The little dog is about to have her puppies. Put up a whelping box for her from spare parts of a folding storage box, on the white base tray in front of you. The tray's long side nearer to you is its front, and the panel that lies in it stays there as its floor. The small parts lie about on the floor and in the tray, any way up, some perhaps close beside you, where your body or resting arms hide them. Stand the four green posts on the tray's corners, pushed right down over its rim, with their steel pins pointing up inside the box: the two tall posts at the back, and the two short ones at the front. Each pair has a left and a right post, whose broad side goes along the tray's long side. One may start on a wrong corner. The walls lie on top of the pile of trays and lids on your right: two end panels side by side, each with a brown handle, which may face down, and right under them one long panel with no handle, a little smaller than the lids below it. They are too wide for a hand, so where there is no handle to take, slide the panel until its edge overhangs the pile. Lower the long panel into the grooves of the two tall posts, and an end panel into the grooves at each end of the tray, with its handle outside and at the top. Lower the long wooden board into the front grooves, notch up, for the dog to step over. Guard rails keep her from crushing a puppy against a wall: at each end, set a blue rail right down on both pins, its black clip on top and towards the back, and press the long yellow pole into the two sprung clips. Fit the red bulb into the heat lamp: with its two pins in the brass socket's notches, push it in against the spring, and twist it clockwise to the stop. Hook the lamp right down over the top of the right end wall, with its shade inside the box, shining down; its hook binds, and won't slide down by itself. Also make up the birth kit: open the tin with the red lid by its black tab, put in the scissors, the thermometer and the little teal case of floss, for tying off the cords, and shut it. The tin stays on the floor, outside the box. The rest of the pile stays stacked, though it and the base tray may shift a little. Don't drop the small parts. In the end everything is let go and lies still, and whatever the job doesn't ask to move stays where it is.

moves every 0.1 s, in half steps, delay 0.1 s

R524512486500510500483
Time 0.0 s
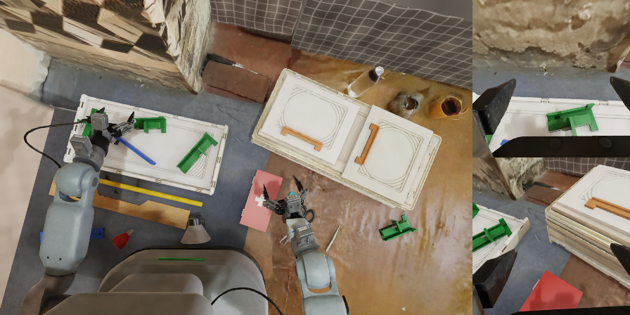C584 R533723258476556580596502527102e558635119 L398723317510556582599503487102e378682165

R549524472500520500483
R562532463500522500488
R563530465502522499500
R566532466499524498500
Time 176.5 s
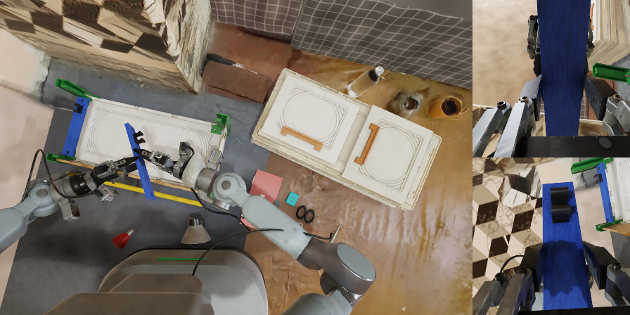C584 R423695276407512535504597478044e564661197 L429694270592504539505597478044e321634181

L500500500499502498524
L501500502500500500521
L497504502501500502507
hold
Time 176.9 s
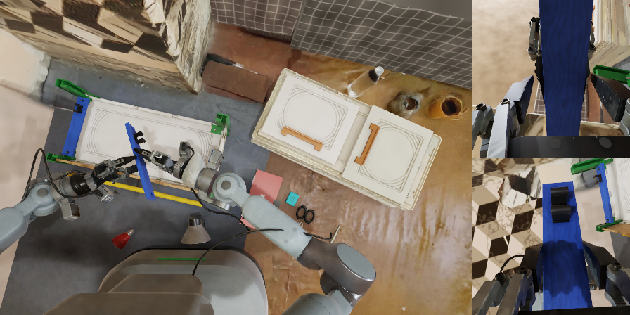C584 R424695276407512535504597478044e564661197 L430693270592503538506597478066e322634181

hold
hold
hold
L473498489
L446498476
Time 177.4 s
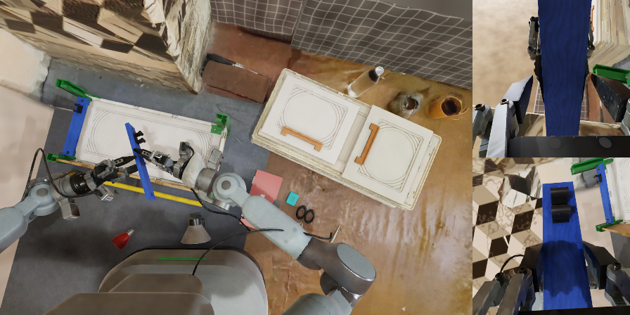C584 R424695276407512535504597478044e564661197 L429693270593503538506597478067e321634181

L452506482
L454504482
L443498476
L452504482
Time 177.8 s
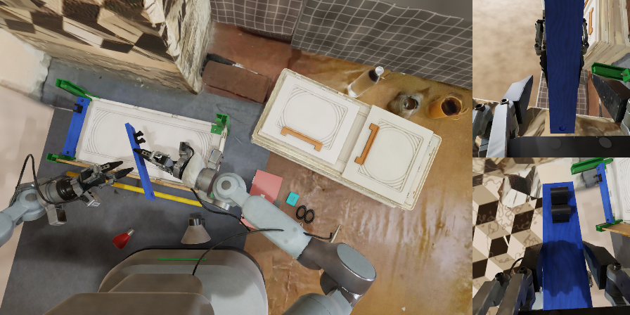C584 R424695276407512535504597478044e564661197 L419692265593502538506597478067e319628179

R515518504503504486490 L481506493e494480506
R531538506506506469490 Le498490511
R537540504507506464490
R533534502508506466490
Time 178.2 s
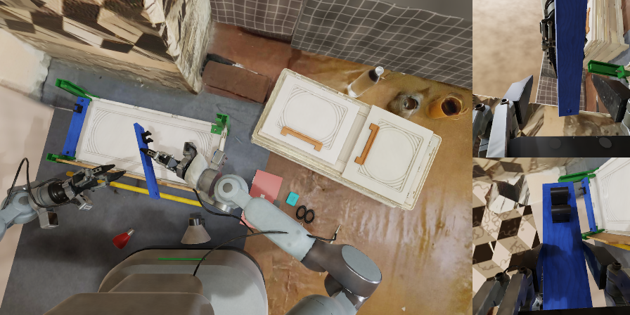C584 R428701277411525538518596480044e567659197 L415693264593503537506597478067e318624180

R534534504509506467490
R533536502507506467490
R534536504507506467490
R531534503508506466490
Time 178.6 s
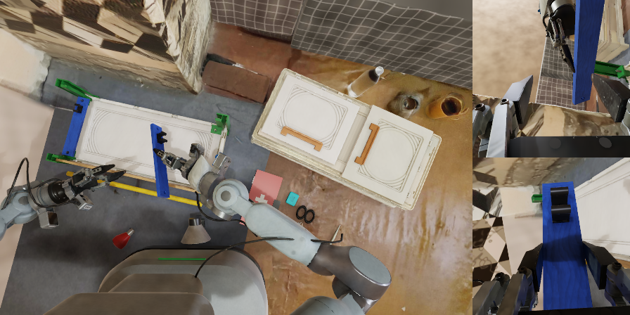C584 R436710278422545544542589483044e570656197 L415693264593503538506597478067e318624180

R534538504508506466490e496506498
R533536502507506467490e491510497 Le497490509
R532536505507508467490 Le498490511
R531534506508506468490
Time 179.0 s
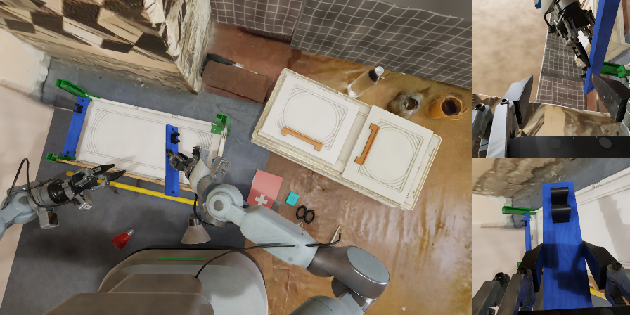C584 R445719279439561551564576486044e569657198 L414693264593503538506597478067e317623181

R528536503508506468490
R531538503508506466490
R530540502507506467490
R532540505507506467490
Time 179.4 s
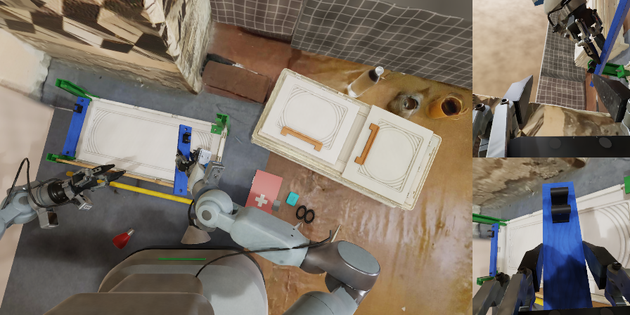C584 R452727281459571557580558486044e565659201 L414693264593503538506597478067e317623181

R535544505505506465490
R535544505507508464490e461530507
R535544505508508466490e458532502
R535548498505506465490
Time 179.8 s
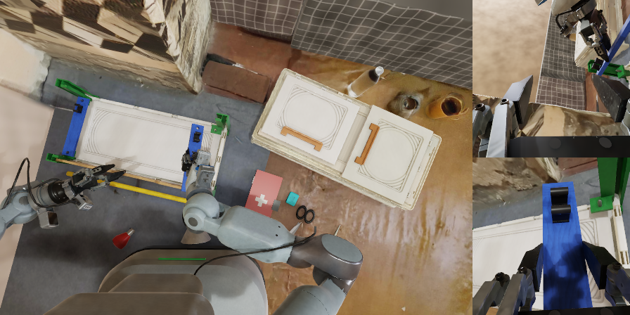C584 R460735283481575564592536485044e559664203 L415693264593503538506597478067e317623182

R536546500504506466490 Le497490509
R526538502504506473490 Le498490511
R522530504504504478490
R513518501502502489490
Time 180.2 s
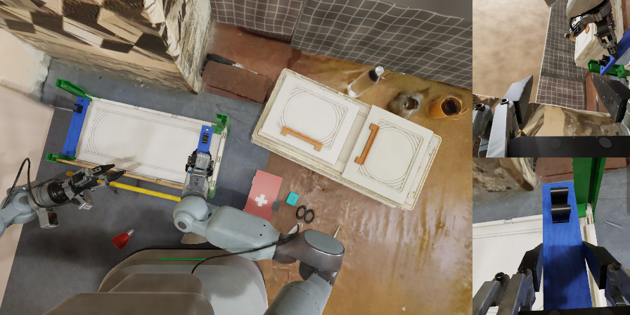C584 R467743283500575567597516482044e552669205 L414693264593503538506597478067e317622183

R511514502503502491490e484512491
R512514504504502488490e481516489
R512518499499502488490
R513514501501504490490
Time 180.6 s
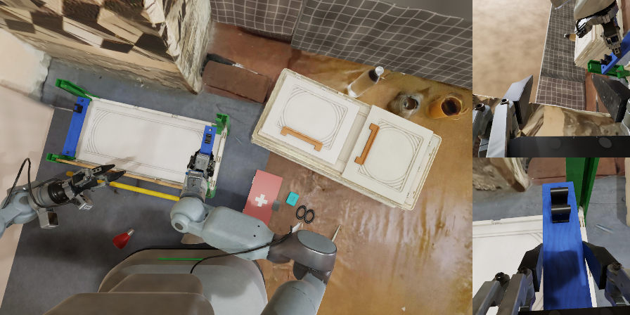C584 R469746283507573568598508481044e548671204 L415693264593503538506597478067e317622183

R511512505503504491490
R508514502502502492490
R510514501501502490490e483514485
R506506501501502494490e487512484
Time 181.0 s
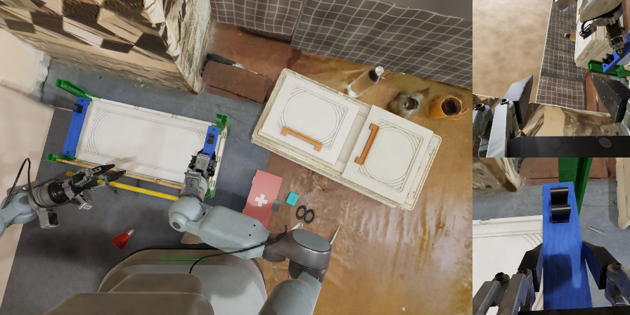C584 R472748284513571569598502480044e546673204 L415693264593503538506597478067e317622183

R502506496
hold
hold
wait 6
R498504511
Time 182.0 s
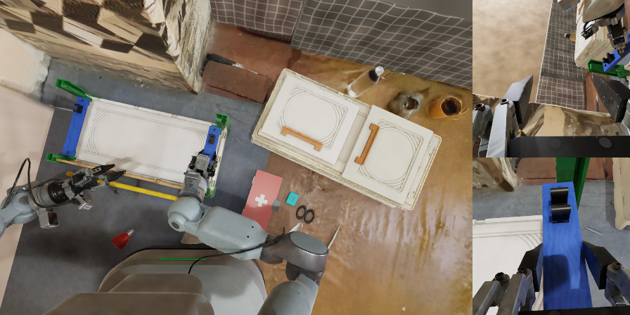C584 R472749283515571569598501479044e544674202 L414693264593503538506597478067e317622183

R496508522498500501490
R495518518
R497526509
R498532501e487512480
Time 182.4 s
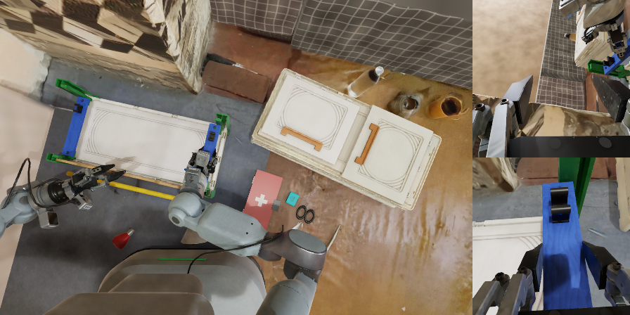C584 R472752286514572568598501478044e543674203 L414693264593503538506597478067e317622183

R499530498e487512477
R499524496
R500516500
R496514501
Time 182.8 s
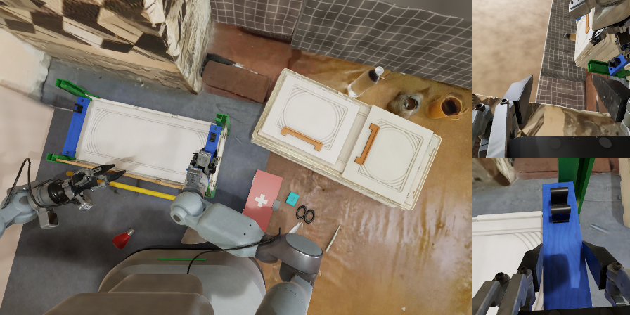C584 R472757286515572568598501478044e541676201 L414693264593503538506597478067e317622183

R497514499
R496514498
R496516498
R496516498e493506486
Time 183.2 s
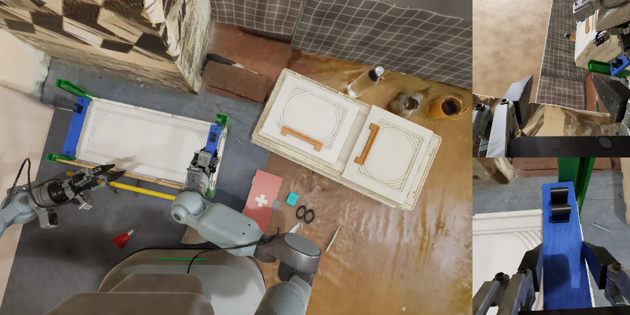C584 R472759287515572568598501478044e540676200 L414693264593503538506597478067e317622183

R498510497e496506486
R501504497
hold
hold
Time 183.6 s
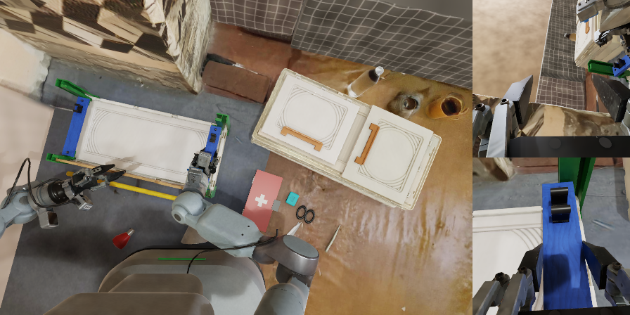C584 R472761286514572568598501478044e539677199 L414693264593503538506597478067e317622183

R498506501
R498512501
R497516499
R499516498
R499516498
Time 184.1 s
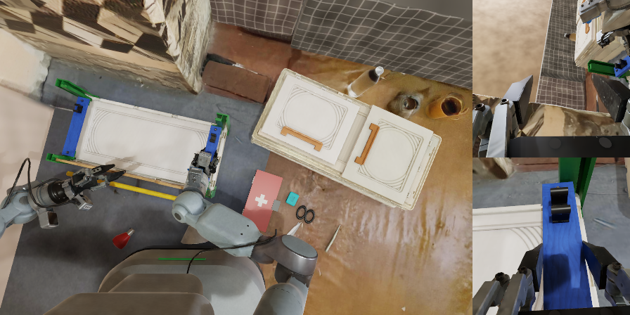C584 R472763287514572568598501478044e538678199 L414693264593503538506597478067e317622183

R499510498
R499506498
R499506498
R499506498
R499506496
R499506496
R501506497
R501506497
R498506497
R498506497
R501506497
R499506496
R499506496
R499506496
R499506496500498500525
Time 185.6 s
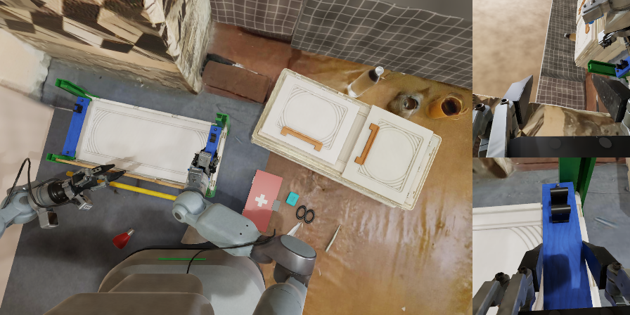C584 R472764287514571569598501478044e537678199 L414693264593503538506597478067e317622183

R499506496500498500525
R501504497498498501522
R499500498500500500507
R498498501
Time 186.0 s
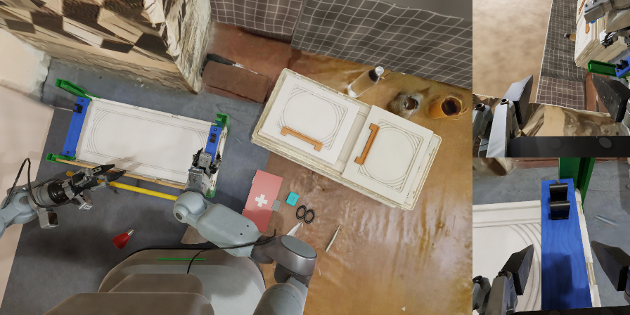C584 R472765286514572568598501479068e538678198 L414693264593503538506597478067e317622183

hold
hold
hold
R497480481
R492460462
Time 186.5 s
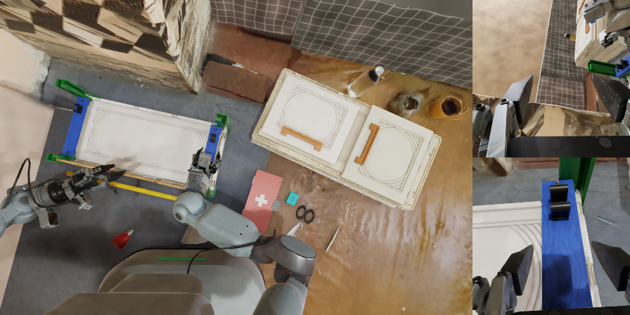C584 R472764286514571569598501479068e538678198 L414693264593503538506597478067e317622183

R485452452
R484450451
R490470471e506502472
R493488490e499504481
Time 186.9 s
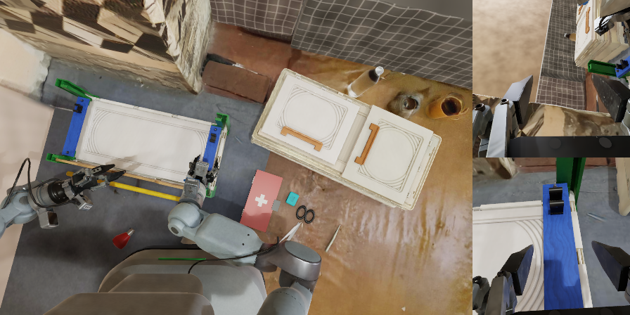C584 R470756278514571569598501479068e541677195 L414693264593503538506597478067e317622183

hold
R499496503
hold
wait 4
L494508494512508507470
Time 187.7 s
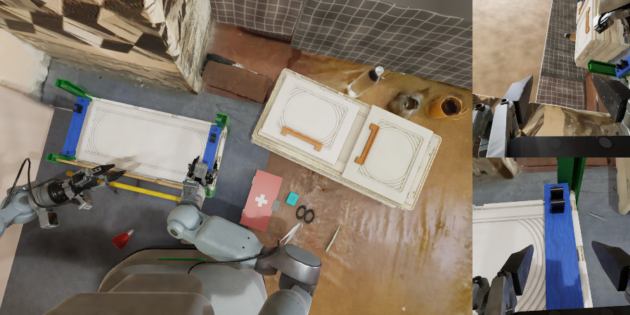C584 R470755277514571569598501479068e541678193 L414693264593503538506597478067e317622183

L486518490521518513470
L479524497524520515479
L478524500526520514494
L477524498526520514500
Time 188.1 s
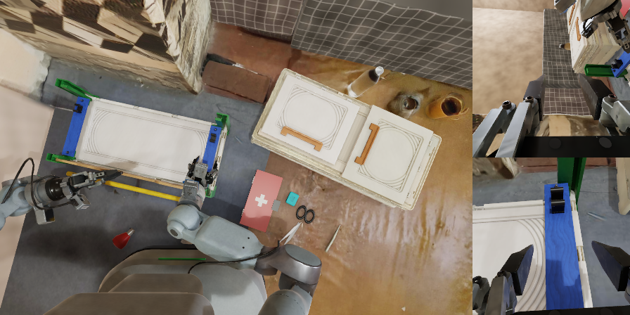C584 R470755277514571569598501479068e541678193 L412696261596506526495600493038e318624185

L477526498527520515500
L478528500527520515500
L480528499524520515500
L479530497524520515500e506504527
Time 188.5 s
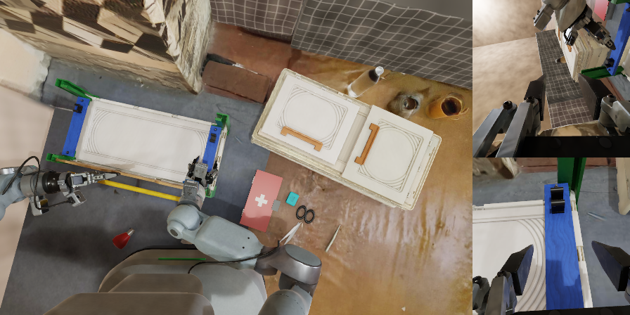C584 R470755277514571569598501479068e541678193 L408702259598513512485598514037e319627188

L479530497526520514500e504504528
L481534496526520514500
L482534495524520515500
L481536493524522515500
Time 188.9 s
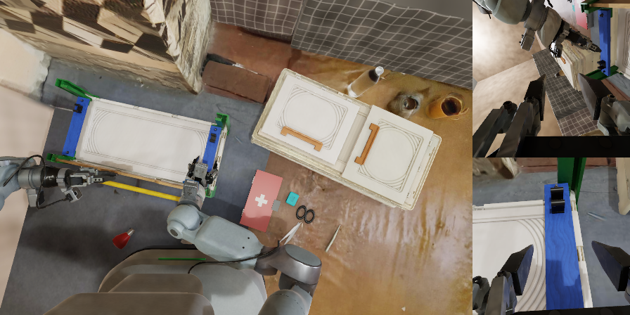C584 R470755277514571569598501479068e541678193 L405709257597523500479591535037e321629193

L481536496526522514500
L481538496526520514500
L481538493524520515500
L483540492524522515500
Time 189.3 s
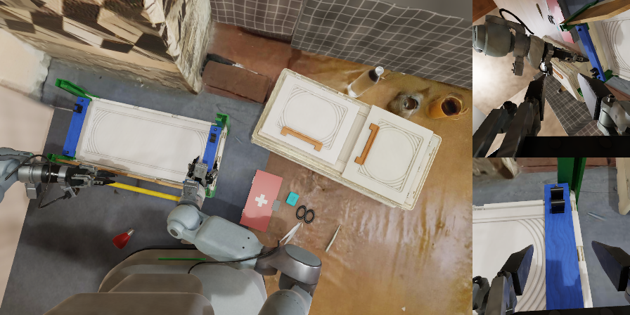C584 R470755277514571569598501479068e541678193 L400716255593534490477580555037e322630196

L484540494526522514500
L482542495526520514500
L481544493524520515500
L483546492523522513500
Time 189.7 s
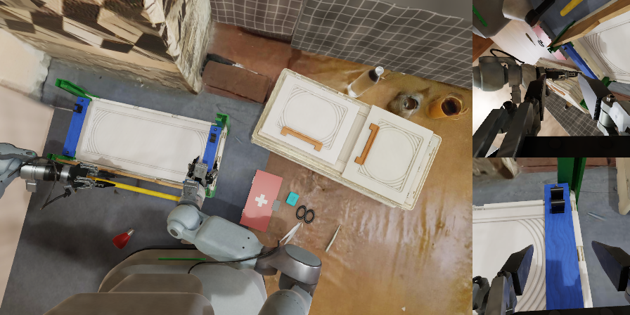C584 R470755277514571569598501479068e541678193 L396725253587547483479565573037e323631199

L486546493525522512500
L484548494524520515500e502492513
L483548492524522515500e501490512
L483548489526524514500
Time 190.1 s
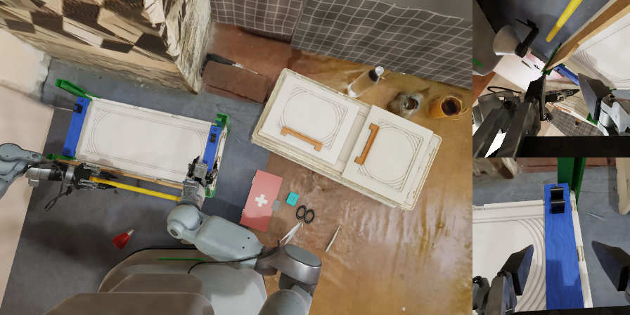C584 R470755277514571569598501479068e541678193 L392736251578560480485548586037e323630201

L486550490526522514500
L489552488523522513500
L488552486523522513500
L487554487523522513500
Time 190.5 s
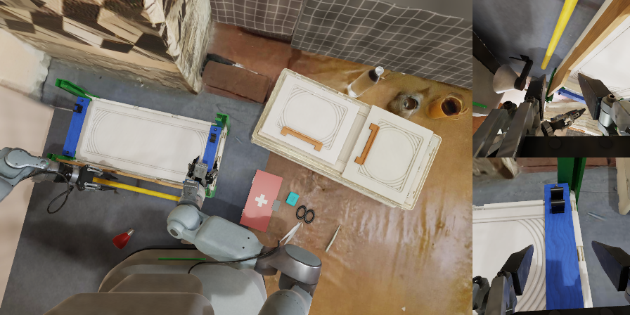C584 R470755277514571569598501479068e541678193 L388747250567572480496530595037e323630201

L488554486523522513500
L489552488522520512500
L496544486518518509500
L495538489514514507500e502492513
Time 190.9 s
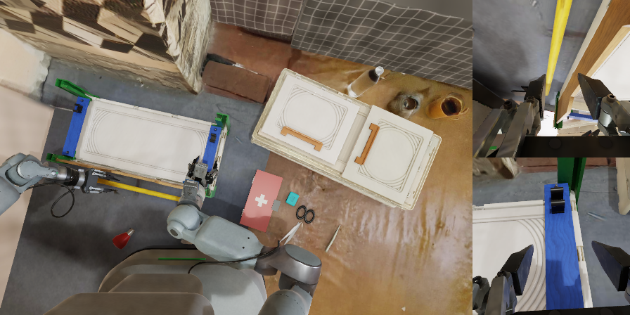C584 R470755277514571569598501479068e541678193 L384758248556581484509513599037e323631201

L502520492507508503500e501488519
L498516494505508504500
L497518499508508504500
L499518496508506504500
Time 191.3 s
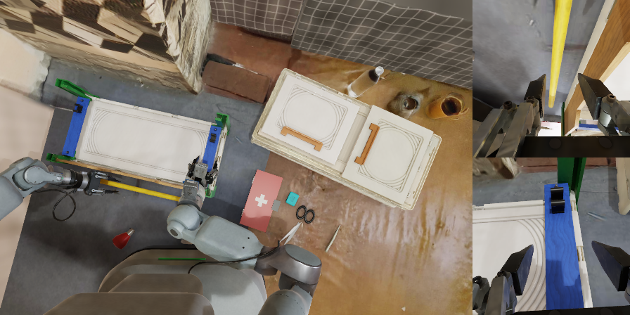C584 R470755277514571569598501479068e541678193 L382763247552584486515506599037e324630203

L501516494507506503500e501488516
L500514493507506503500e501484523
L497514495505506504500
L498514494504506502500
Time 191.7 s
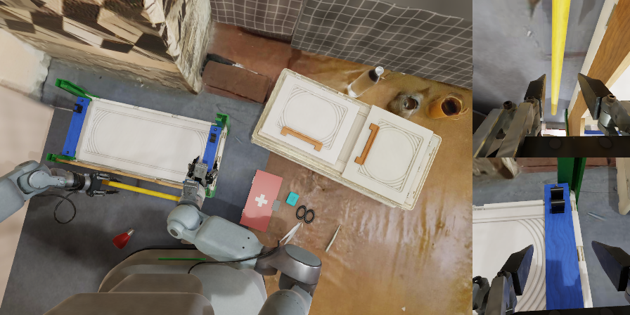C584 R470755277514571569598501479068e541678193 L382766247550586489519502598037e324628206

L501512497504504502500
L498506501
hold
L504500499
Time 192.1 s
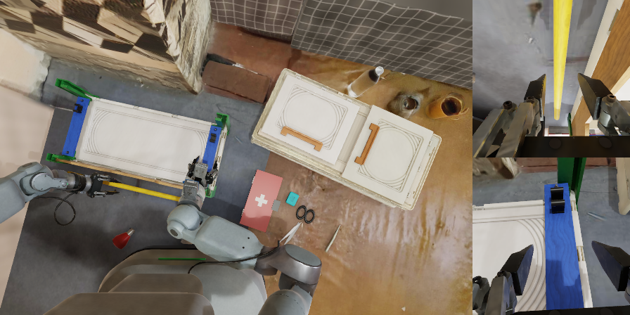C584 R470755277514571569598501479068e541678193 L381768246548587490521500598037e324627207

L504500499
hold
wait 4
L517524496
L530544494
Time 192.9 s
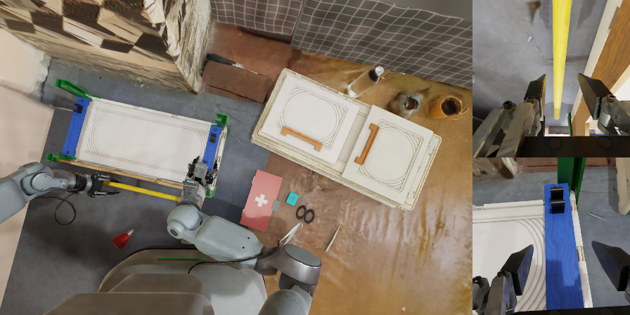C584 R470755277514571569598501479068e541678193 L382769247548587490521500598037e325628208

L528542488
L513536491e520508537
L510532493e521504542
L508528494
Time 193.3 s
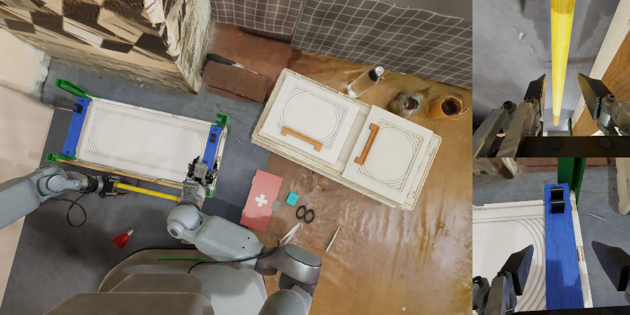C584 R470755277514571569598501479068e541678193 L389776245549587490521500598037e329632213

L505522497
L502512499
L501512497e513492530
L501514497e518492538
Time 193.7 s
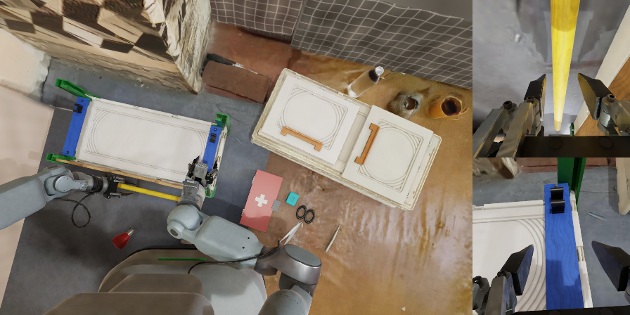C584 R470755277514571569598501479068e541678193 L391780245549587490521500598037e331634217

L499514496
L499514498
L503514501
L502512499e517496529
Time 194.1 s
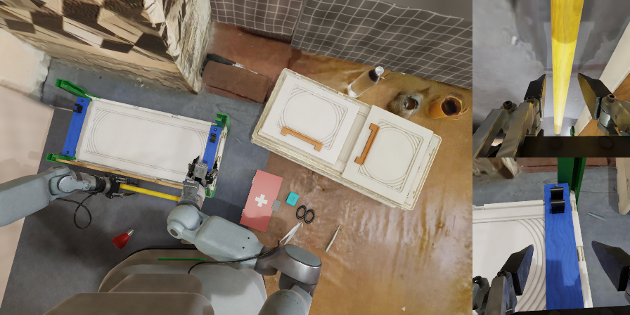C584 R470755277514571569598501479068e541678193 L392782244548587490521500598037e334634222

L499506498502500499464e513492527
L492502498501502502464
L492502498498500501476
L494502499498500501482
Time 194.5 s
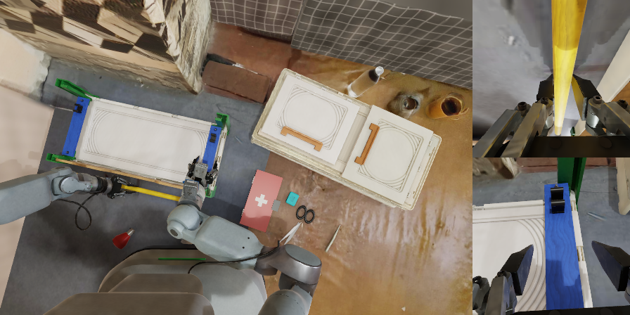C584 R470755277514571569598501479068e541678193 L392783244549587490521499598020e336633225

L496502501500500500482
L496500501500500500482
L496500501
hold
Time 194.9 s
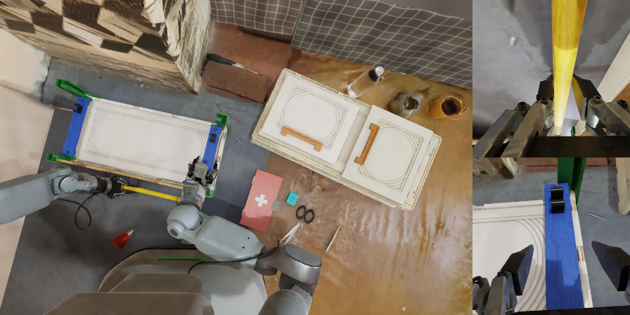C584 R470755277514571569598501479068e542677193 L392783244549587490521500598020e336632225

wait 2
R527492497500496500500 L498470501
R554482490500494500500 L498440501
R558484490499496498500 L510438501
R549480491498494501500e552472470 L521436498e482444505
R555478489501492502500e560466464 L517428496e481436503
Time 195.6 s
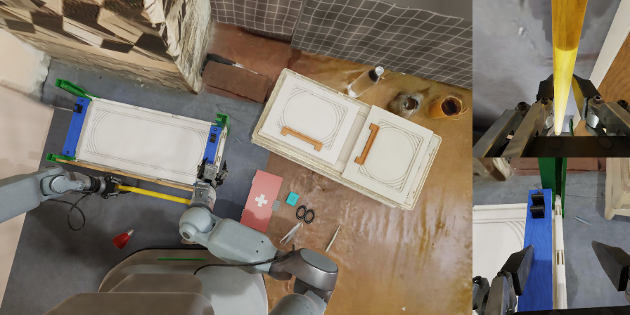C584 R479752276512572569598501483068e551673190 L390774244548587490521500598020e331625223

R557482491 L510434501
R551482490500496500500 L514436503
R555478489499492503500 L517428503501500497490
R557482491500494500500 L516434509
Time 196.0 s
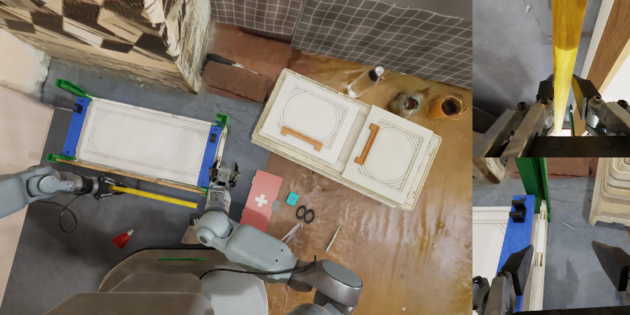C584 R491749273508571570599501487068e562665186 L390762245547587490521500598020e327615222

R550482493500496500500 L520436516505502497490e489452495
R549482491501494502500 L518432524505502497490e492450498
R558480493502494499500 L519428528
R532490493e522474483 L518432534505500497490
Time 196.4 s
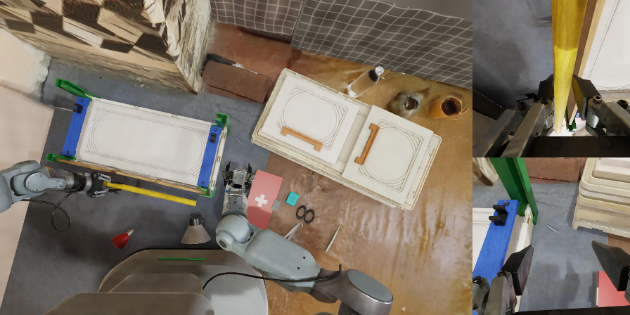C584 R502745272505571570600501492068e572655183 L391749248548587492521498598020e324606219

R506496498e503496486 L521434539507500496490
L522434540507500496490
L523442549509502496490e502470503
L524450558509502496490e508472516
